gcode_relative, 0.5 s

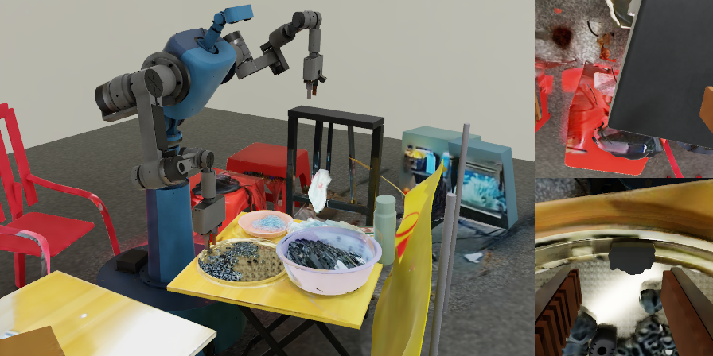R 136 -184 35, 0 -1 -100, 11 99 -1, 34. L 276 490 410, -2 -1 -100, 1 -100 1, 68. Camera 905 -1736 895, -32 88 -34, 94 35 0

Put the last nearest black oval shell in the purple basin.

T1 G91 G1 X-1.3 Y4.3 Z-10.3 A0.0 B-0.1 C-1.9 S32.7
